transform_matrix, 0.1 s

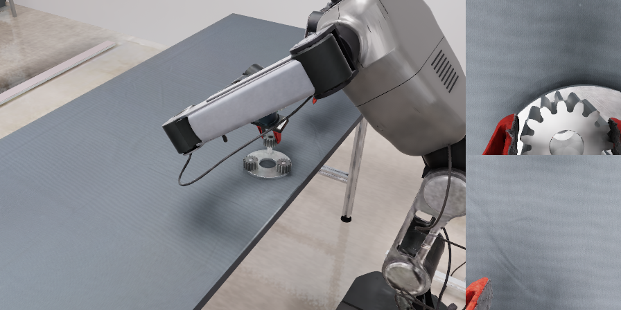R 215 -201 113, 1 34 -94, 100 -2 0, 62. L 231 -13 63, 0 -34 -94, -100 1 0, 42. Camera -337 1118 874, 43 -70 -57, -85 -53 0
right matrix: 0.017 1.000 0.010 0.215 0.939 -0.019 0.342 -0.201 0.342 0.003 -0.940 0.113; gripper: 0.062
left matrix: -0.014 -1.000 -0.004 0.231 -0.939 0.014 -0.344 -0.013 0.344 -0.001 -0.939 0.063; gripper: 0.042

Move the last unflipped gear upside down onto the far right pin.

right matrix: 0.017 1.000 0.010 0.215 0.940 -0.019 0.340 -0.200 0.341 0.003 -0.940 0.113; gripper: 0.063
left matrix: -0.012 -1.000 -0.004 0.231 -0.941 0.013 -0.338 -0.013 0.338 0.000 -0.941 0.056; gripper: 0.028
